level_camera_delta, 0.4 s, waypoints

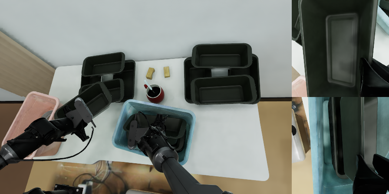R -134 678 129, -13 96 26, 21 -23 95, 23. L -407 621 184, 4 92 39, 51 32 -80, 7. Camera 880, -24 90 37, 97 26 0

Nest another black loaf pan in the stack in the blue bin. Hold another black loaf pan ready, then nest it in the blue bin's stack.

R662505571501492487499 L643508440498558500493
